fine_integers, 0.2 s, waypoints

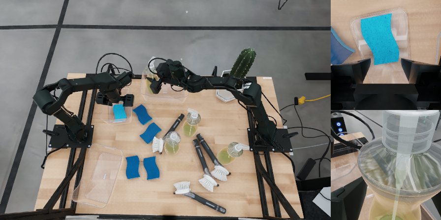R 299 103 156, 44 83 -34, 88 -47 1, 62. L 168 283 43, 0 1 -100, 6 100 1, 65. Camera -291 27 1039, 40 0 -92, 2 -100 1
29874,10340,15637,-18664,-11271,-13124,6206,16777,28265,4265,948,31399,79,6486

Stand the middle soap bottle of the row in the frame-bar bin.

28615,7919,16797,-18621,-11325,-13135,6202,16508,28092,8592,864,31406,-16,6594
